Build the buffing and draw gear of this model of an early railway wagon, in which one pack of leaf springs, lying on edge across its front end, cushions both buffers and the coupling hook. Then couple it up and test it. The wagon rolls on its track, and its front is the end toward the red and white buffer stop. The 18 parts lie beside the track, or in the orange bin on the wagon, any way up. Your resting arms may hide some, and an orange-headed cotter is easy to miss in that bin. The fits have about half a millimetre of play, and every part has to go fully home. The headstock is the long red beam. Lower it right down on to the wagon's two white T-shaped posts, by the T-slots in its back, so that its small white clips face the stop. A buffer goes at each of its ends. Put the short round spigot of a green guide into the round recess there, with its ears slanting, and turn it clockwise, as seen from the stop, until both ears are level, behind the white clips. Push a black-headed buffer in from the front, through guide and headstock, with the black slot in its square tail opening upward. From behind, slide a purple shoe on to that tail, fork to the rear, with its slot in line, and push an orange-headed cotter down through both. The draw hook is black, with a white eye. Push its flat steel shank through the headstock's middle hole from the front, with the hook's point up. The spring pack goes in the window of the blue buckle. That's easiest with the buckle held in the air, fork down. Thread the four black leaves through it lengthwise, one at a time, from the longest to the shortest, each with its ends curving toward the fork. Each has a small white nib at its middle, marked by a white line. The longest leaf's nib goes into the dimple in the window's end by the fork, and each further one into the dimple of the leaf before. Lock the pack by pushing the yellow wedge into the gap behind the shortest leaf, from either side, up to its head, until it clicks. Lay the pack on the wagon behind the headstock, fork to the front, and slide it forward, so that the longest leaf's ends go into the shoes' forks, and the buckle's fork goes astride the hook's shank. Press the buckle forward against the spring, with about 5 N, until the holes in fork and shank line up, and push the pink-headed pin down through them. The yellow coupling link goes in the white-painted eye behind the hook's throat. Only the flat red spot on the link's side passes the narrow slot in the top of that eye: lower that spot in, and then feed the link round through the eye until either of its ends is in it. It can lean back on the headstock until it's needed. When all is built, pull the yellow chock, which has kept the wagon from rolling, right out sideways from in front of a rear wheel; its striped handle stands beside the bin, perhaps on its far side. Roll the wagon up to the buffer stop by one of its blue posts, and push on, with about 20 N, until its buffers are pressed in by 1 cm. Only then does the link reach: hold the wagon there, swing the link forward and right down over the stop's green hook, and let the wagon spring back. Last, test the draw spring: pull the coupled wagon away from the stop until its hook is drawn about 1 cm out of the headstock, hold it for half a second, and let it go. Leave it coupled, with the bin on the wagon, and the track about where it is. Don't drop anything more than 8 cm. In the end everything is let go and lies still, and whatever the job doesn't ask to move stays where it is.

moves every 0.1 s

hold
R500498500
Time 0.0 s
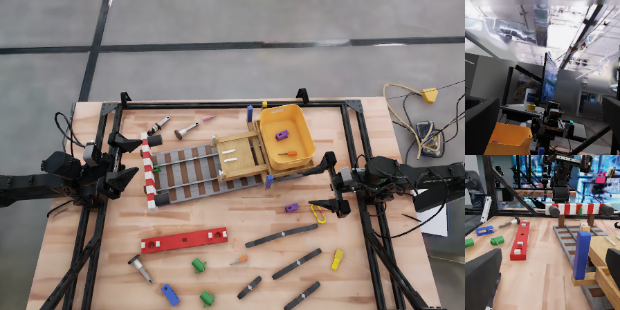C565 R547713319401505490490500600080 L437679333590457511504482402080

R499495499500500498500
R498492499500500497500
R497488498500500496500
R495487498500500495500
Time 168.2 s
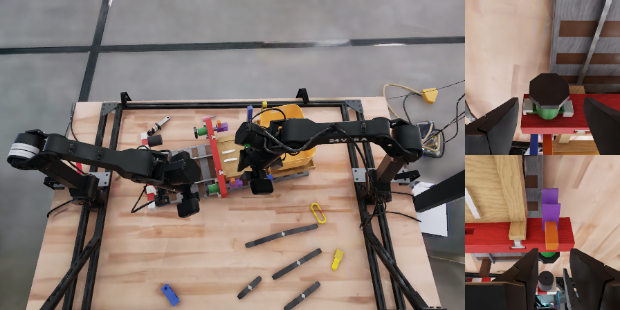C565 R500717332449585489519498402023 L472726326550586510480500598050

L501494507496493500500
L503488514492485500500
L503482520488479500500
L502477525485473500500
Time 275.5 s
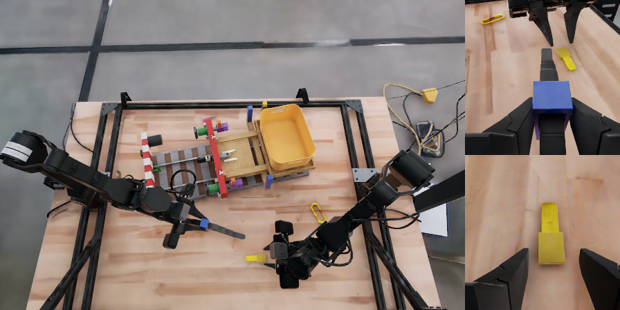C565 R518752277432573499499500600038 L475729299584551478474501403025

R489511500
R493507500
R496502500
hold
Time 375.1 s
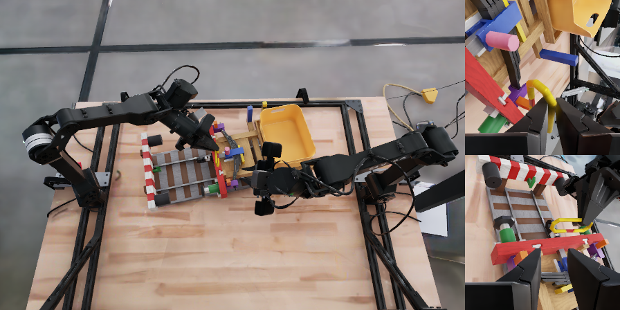C565 R502700325424552539515455588019 L484708350575555462554417487006

L499502501
hold
hold
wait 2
L492514509494495506496
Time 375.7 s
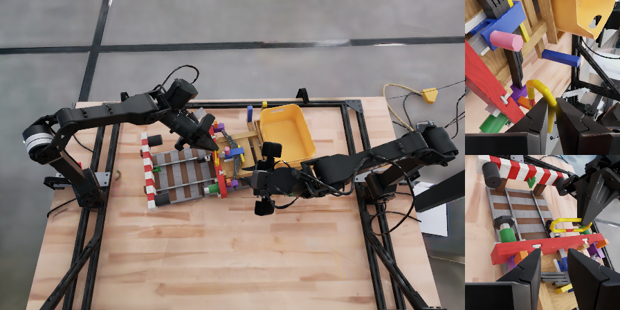C565 R502700325424552539515455588019 L484709350574555462556418488006

L476539524483486517496
L470546527479483520496
L482527513488490512496
L496505502497498503496
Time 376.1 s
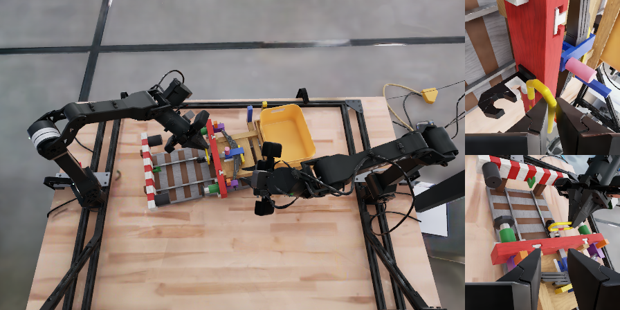C565 R502700325424552539515455588019 L476721357569562463570430514006

hold
hold
hold
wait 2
L500503500
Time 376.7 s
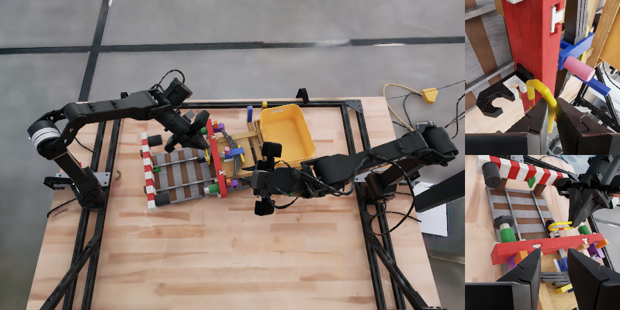C565 R502700325424552539515455588019 L476721357569562463570430514006

L500505500
L499506500
L500504500
L500504500
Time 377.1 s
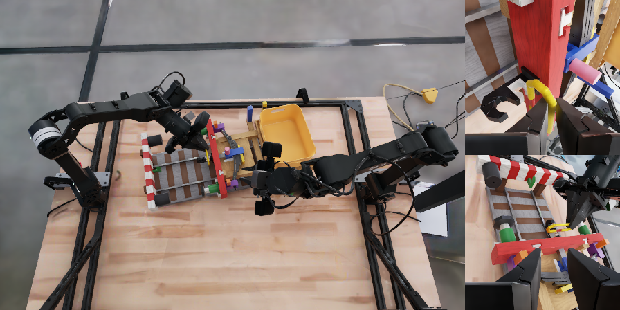C565 R502700325424552539515455588019 L475723357569562463570430514006

L500504500
L500504500
L500504500
L500505499
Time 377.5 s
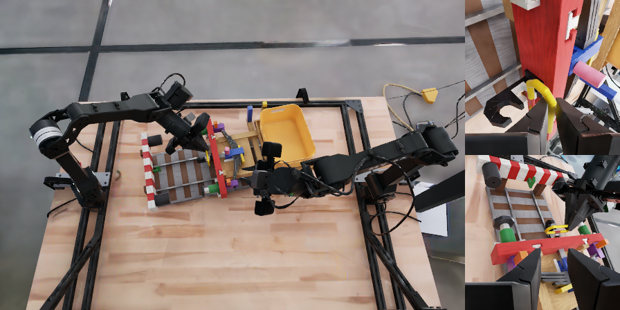C565 R502700325424552539515455588019 L475725357569562463570430514006

L500504500
L500504501
L500505500
L500505499
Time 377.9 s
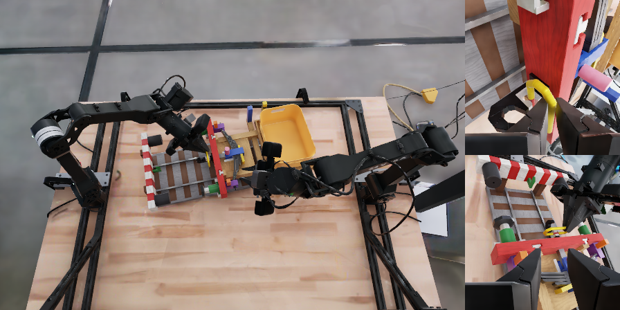C565 R502700325424552539515455588019 L476726357569562463570430514006

L500505500
L500505500
L500503500
hold
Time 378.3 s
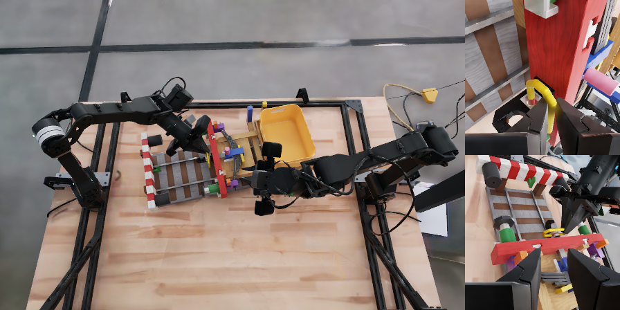C565 R502700325424552539515455588019 L476728357569562463570430514006

hold
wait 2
L499500504
L499500507499501500496
L498500510
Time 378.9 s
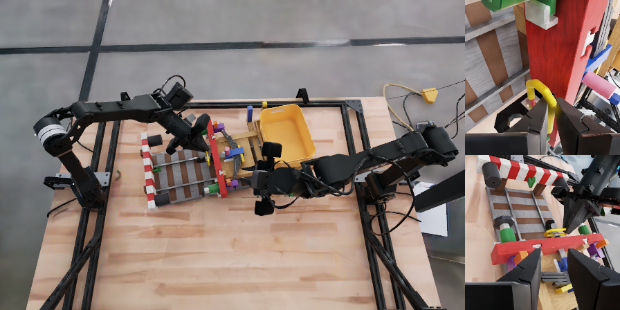C565 R502700325424552539515455588019 L475728359569562462571430514006

L498500509
L499499509503500500496
L499498508505500501496
L499496504511500502496
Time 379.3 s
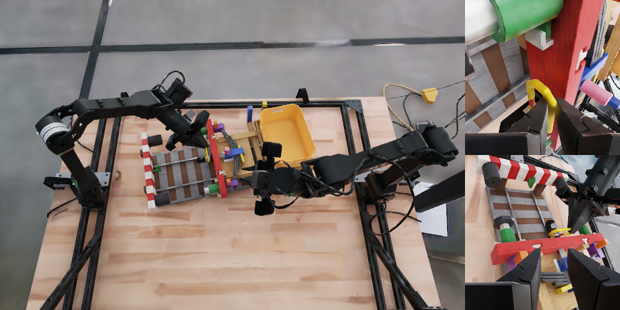C565 R502700325424552539515455588019 L475727362568564464571430510006

L500495500517499503496
L501495497519499504496
L500495498519499504496
L500494498519500504496
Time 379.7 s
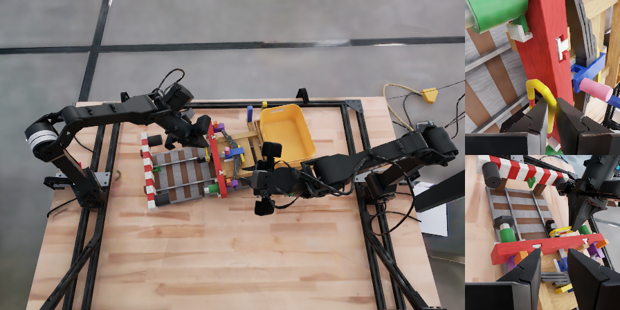C565 R502700325424552539515455588019 L475725361564574482575434493006

L500494497519500504496
L500495497519499504496
L500496497519499503496
L501496497519499503496
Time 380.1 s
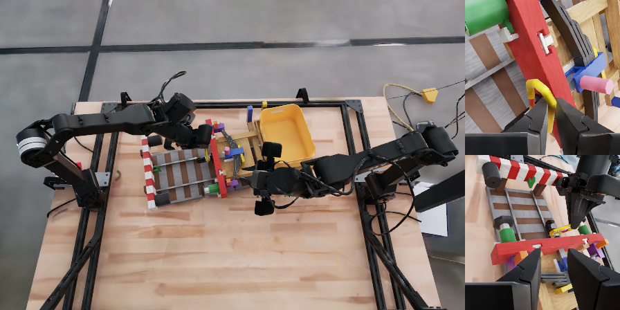C565 R502700325424552539515455588019 L475723360560580503578442476006

L501496496519499504496
L501496497519499504496
L500496497519499504496
L500497497519499504496
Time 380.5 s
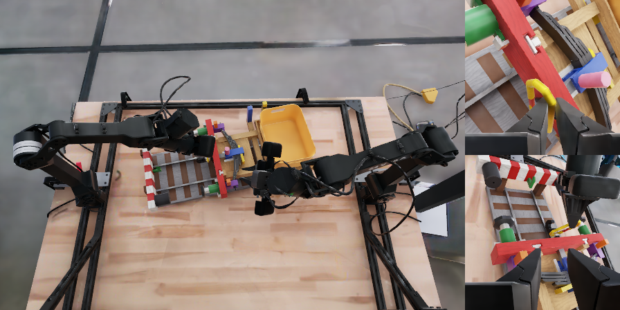C565 R502700325424552539515455588019 L475722358556579524581454462006

L500497496519499504496
L501497496519500504496
L501497496519500504496
L501499495519499504496
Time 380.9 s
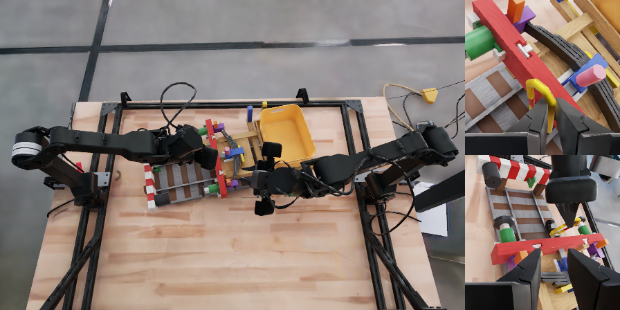C565 R502700325424552539515455588019 L476721356552573544582470452006

L501499494519499503496
L501499495519499503496
L501500495519500504496
L501500495519499504496
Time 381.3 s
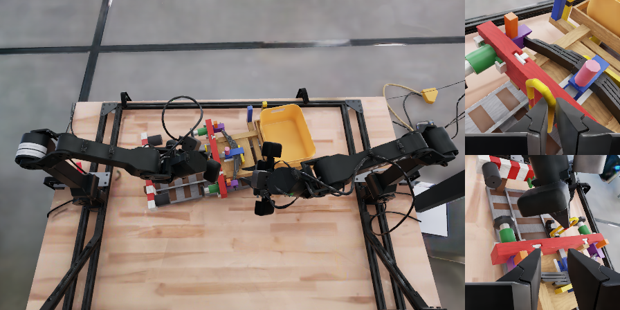C565 R502700325424552539515455588019 L477721353549561562583488446006

L501500494519499504496
L502500497512500508496
L504501499506500512496
L504499501502500509496
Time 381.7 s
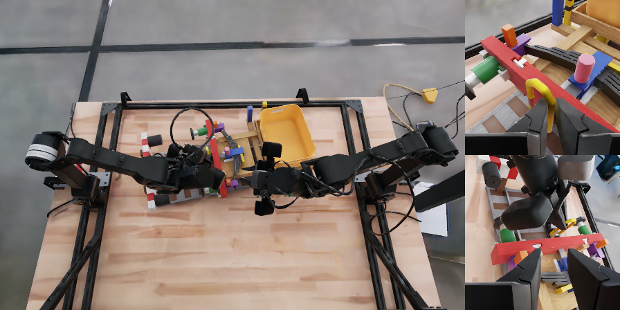C565 R502700325424552539515455588019 L478721352542557571583506445006

L503500500500500508496
L503500501498500509496
L504501501498500510496
L504501501498500508496
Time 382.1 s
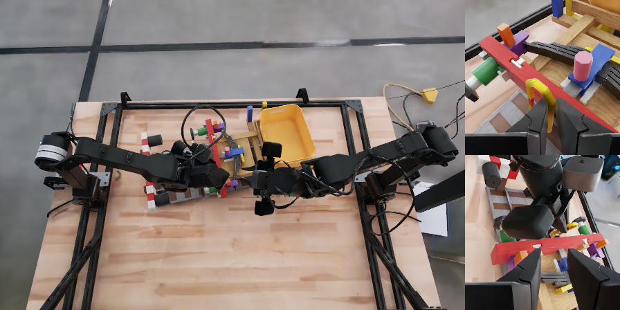C565 R502700325424552539515455588019 L479721352535563569582516445006

L503500501498500508496
L503500501498500509496
L504501501498500510496
L503501501498500509496
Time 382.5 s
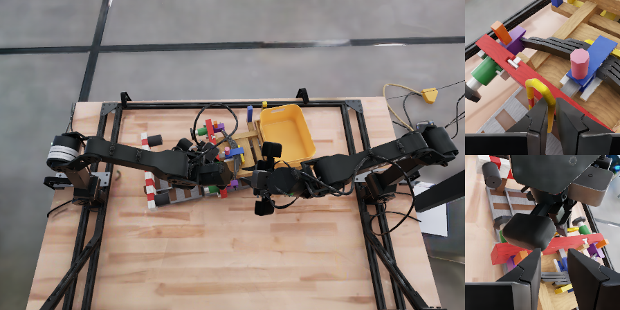C565 R502700325424552539515455588019 L481722352527569568579524444006

L503501501498500509496
L503501501499500510496
L504501501498500510496
L503502501498500509496
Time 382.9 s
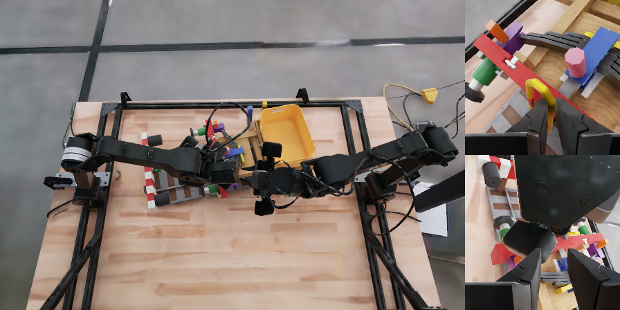C565 R502700325424552539515455588019 L482722353517573566576533443006

L502501500499500505496
hold
hold
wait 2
L500499500500500500514
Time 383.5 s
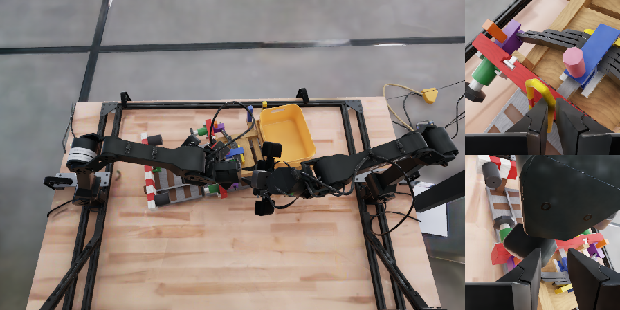C565 R502700325424552539515455588019 L482723353515574565575535443006

L500499501500500500510
L500500500500500500507
hold
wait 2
L499496496
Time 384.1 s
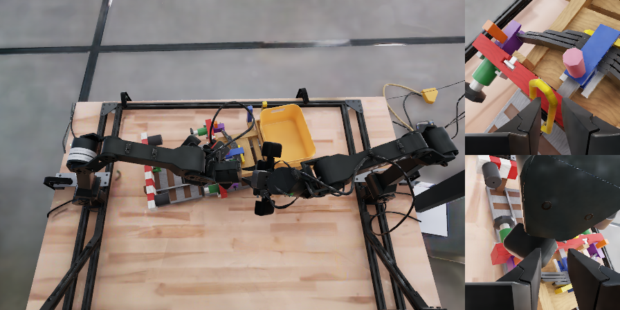C565 R502700325424552539515455588019 L482722353515574565574535443015

L498491492
L498489490
L498489490
L497489491
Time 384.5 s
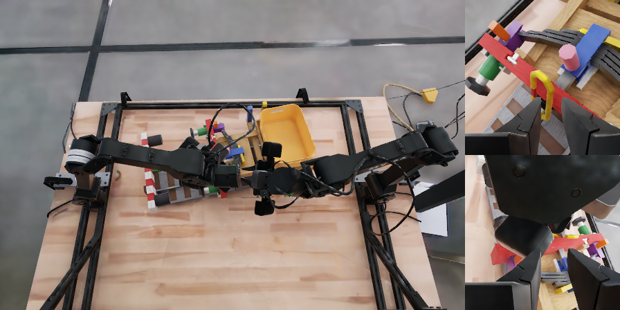C565 R502700325424552539515455588019 L481718349515574565574535443015

L497489490
L499493494
L500497498
hold
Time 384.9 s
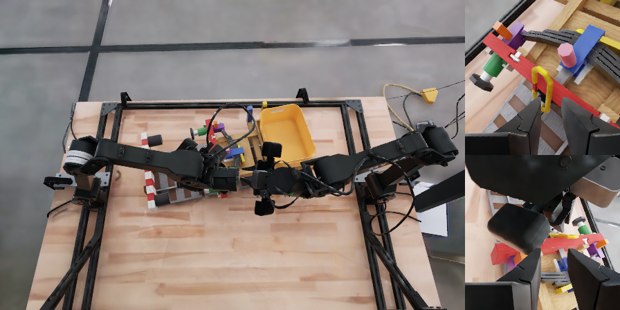C565 R502700325424552539515455588019 L481716347515574565575535443015

hold
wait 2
R500498503499501500500
R503492511496504500500
R507485522493508500500
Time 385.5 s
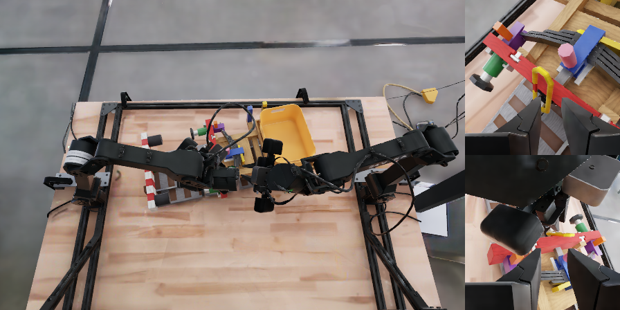C565 R503698328425553540518458589019 L481716347515574565575535443015

R512479531489513501500
R518473537486517502500
R526470540484519503500
R532469541483520503500
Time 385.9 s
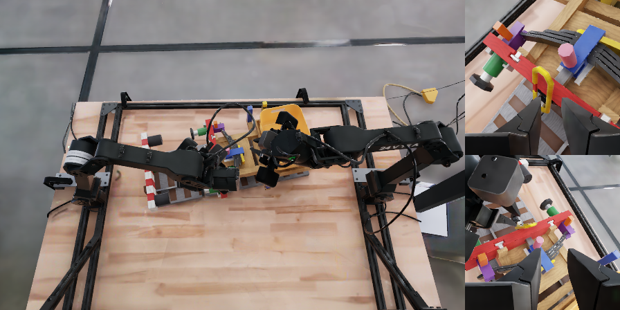C565 R511687343434559546541476588019 L481716347515574565575535443015

R537470539483521503500
R541472534484521504500
R541475528486520504500
R537480521488517503500
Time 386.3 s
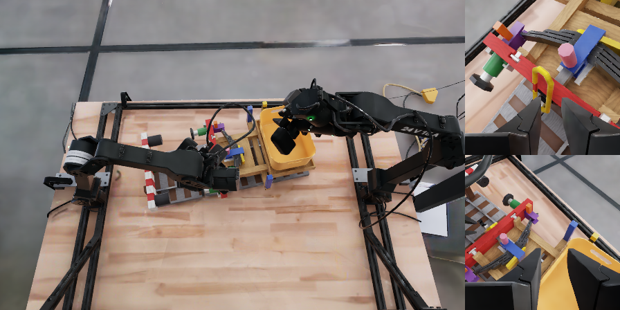C565 R526676356445566551565497576019 L481716347515574565575535443015

R530485515491513503500
R518491508494507502500
R507496503498503501500
hold
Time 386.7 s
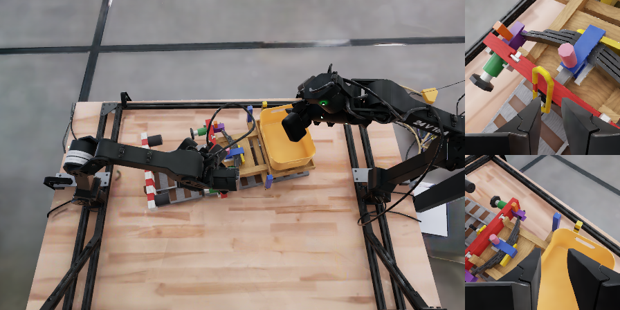C565 R533672359448569551572503569019 L481716347515574565575535443015

hold
hold
hold
R498503502499501499500
R493510509496504497500
